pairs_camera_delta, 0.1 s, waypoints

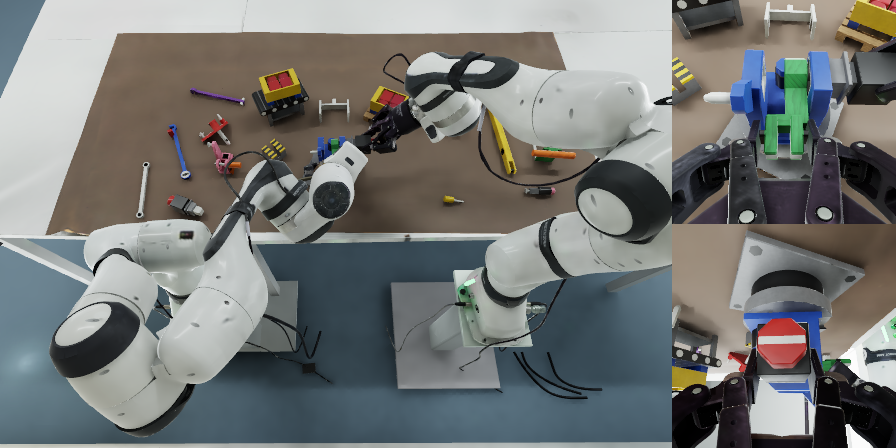R 82 -221 1034, -69 31 65, 0 90 -43, 39. L -11 -159 1015, 0 -34 94, 100 -6 -2, 40. Camera 982, -2 -42 -91

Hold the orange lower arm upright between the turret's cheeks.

R: position x=+1 y=+1 z=-2 rotation rx=+0.0 ry=+0.1 rz=-0.7 grip=-39 | L: position x=+1 y=+0 z=+0 rotation rx=+0.1 ry=-0.2 rz=+0.1 grip=-40
